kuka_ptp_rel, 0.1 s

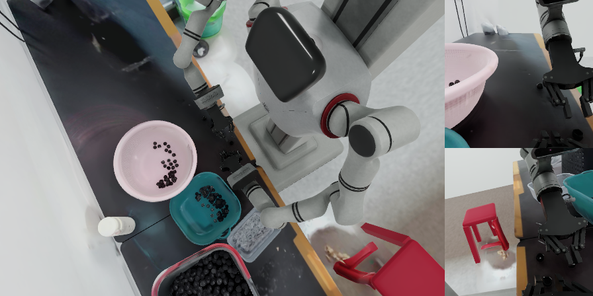R joints 10 95 -132 -75 -71 -54 85, 171 -35 41, -8 83 -56, 99 -1 -16, 22. L joints -9 -111 115 55 75 63 -63, 219 10 27, 4 -88 -47, -100 -5 0, 8. Camera 346 219 1046, -13 -22 -97, -86 50 0

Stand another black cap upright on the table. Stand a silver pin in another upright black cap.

R: PTP_REL {A1 0.53, A2 -1.55, A3 -0.75, A4 -2.57, A5 -1.56, A6 1.15, A7 3.69}
R: GRIP(21.2)
L: PTP_REL {A1 0.20, A2 0.40, A3 0.04, A4 1.02, A5 0.06, A6 -0.04, A7 -0.71}
L: GRIP(6.0)
